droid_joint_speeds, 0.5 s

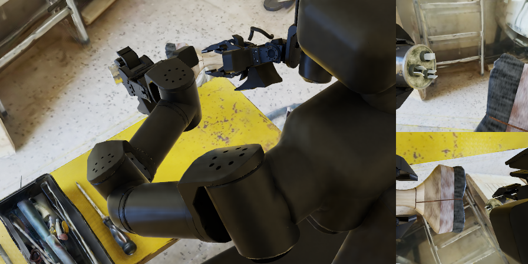R joints -14 -38 45 -105 17 27 16, 525 -108 141, 74 43 -52, 65 -28 71, 45. L joints -45 23 -77 -89 -28 63 -21, 619 91 156, 83 -1 -56, -56 0 -83, 51. Camera -209 466 1168, 46 -34 -82, -59 -80 0

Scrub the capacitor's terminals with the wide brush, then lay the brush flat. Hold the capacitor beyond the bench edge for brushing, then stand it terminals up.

[-0.21, 0.20, 0.15, 0.20, 0.17, 0.01, 0.00, 1.00, -0.28, -0.06, -0.31, 0.19, -0.07, -0.06, -0.29, 0.91]
